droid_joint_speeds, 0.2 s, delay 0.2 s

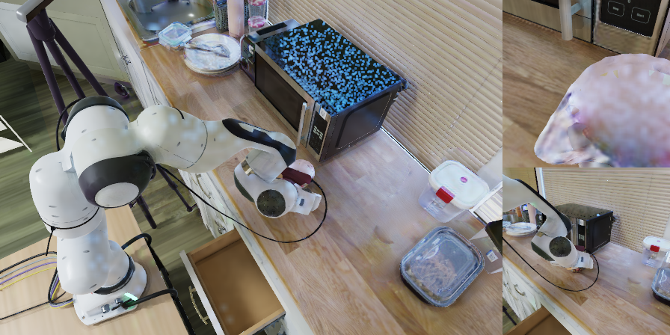R joints -13 12 5 -130 83 155 -72, 612 -55 28, 57 37 -74, 55 -84 0, 84. Camera 178 -485 983, 30 49 -82, 85 -53 0

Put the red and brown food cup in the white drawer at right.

[0.03, 0.06, 0.01, 0.07, -0.01, 0.03, 0.04, 0.00]
